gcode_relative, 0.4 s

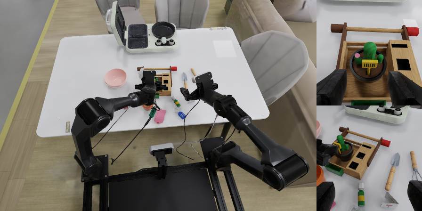R 279 -180 223, 79 32 -53, 37 -93 -1, 83. L 389 2 122, 79 -9 -61, -9 -100 3, 46. Camera -188 3 885, 50 -3 -87, -7 -100 -1

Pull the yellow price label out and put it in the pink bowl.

T1 G91 G1 X0.0 Y0.0 Z0.0 A0.0 B0.0 C0.0 S83.2
T2 G91 G1 X16.9 Y-4.2 Z-13.2 A0.2 B0.1 C0.8 S36.7
